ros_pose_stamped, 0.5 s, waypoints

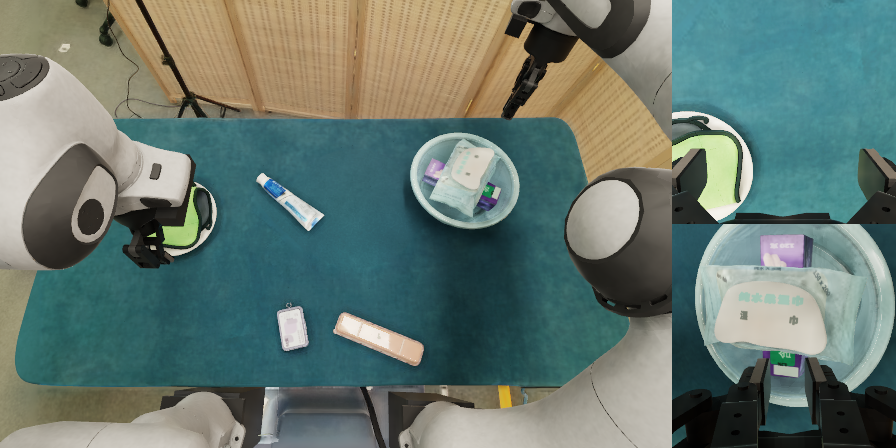R 625 -356 268, -32 14 -94, 85 -39 -35, 21. L 323 249 301, -3 0 -100, -100 -2 3, 85. Camera 128 -23 853, 37 1 -93, 4 -100 0
right_pose: {position: {x: 0.6246, y: -0.3564, z: 0.2677}, orientation: {x: -0.828, y: -0.532, z: 0.095, w: 0.149}}
right_gripper: {position: 0.0210}
left_pose: {position: {x: 0.3234, y: 0.2487, z: 0.3012}, orientation: {x: 0.713, y: -0.701, z: -0.011, w: 0.013}}
left_gripper: {position: 0.0850}

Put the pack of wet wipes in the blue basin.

finished: true
